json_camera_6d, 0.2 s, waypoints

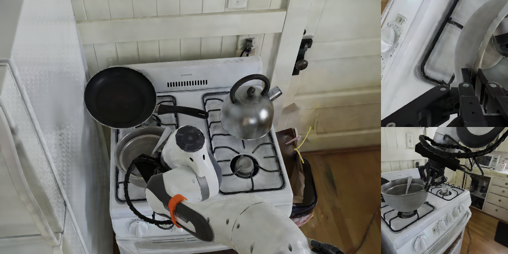R -75 144 1267, -22 35 91, -54 -82 18, 9. Camera 1220, 0 -62 -78
{"arm": {"position": [-0.075, 0.144, 1.267], "rotation": [-0.811, 0.457, -0.366, -0.544, -0.819, 0.181], "gripper": 0.009}}

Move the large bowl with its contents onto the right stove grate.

{"arm": {"position": [-0.077, 0.138, 1.265], "rotation": [-0.809, 0.458, -0.369, -0.544, -0.821, 0.174], "gripper": 0.000}}
